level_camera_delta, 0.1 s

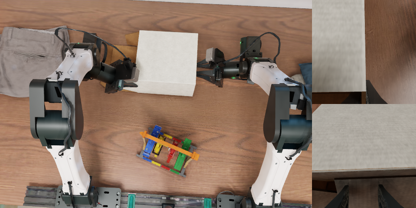R 136 837 380, -93 34 14, 14 -1 99, 30. L -76 847 331, 75 65 -9, -10 -2 -99, 3. Camera 921, 0 96 30, 100 0 0

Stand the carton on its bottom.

R485501497499498499499 L504500496501502502497
